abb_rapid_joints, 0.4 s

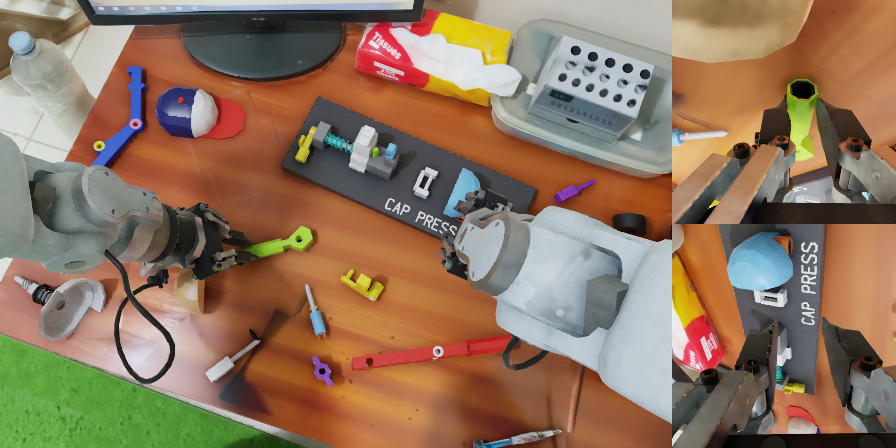R joints 65 69 -116 110 -94 25 -4, 502 -51 137, 39 21 -89, -92 12 -38, 27. L joints 122 54 -38 -109 86 7 -2, 419 185 16, 27 -43 -86, 83 55 -1, 17. Camera 240 4 842, 29 10 -95, 32 -95 0
T_ROB_R: MoveAbsJ [65.4,69.3,-115.6,110.2,-94.0,25.5,-3.9], vmax, fine, tool0;
T_ROB_R: g_MoveTo 26.6;
T_ROB_L: MoveAbsJ [122.1,53.9,-38.2,-109.3,85.7,7.2,-1.8], vmax, fine, tool0;
T_ROB_L: g_MoveTo 17.2;

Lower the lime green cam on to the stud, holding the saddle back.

T_ROB_R: MoveAbsJ [67.8,68.2,-113.0,109.2,-86.1,29.0,-0.8], vmax, fine, tool0;
T_ROB_R: g_MoveTo 49.9;
T_ROB_L: MoveAbsJ [115.9,53.2,-37.0,-112.5,84.5,4.9,-3.4], vmax, fine, tool0;
T_ROB_L: g_MoveTo 0.0;
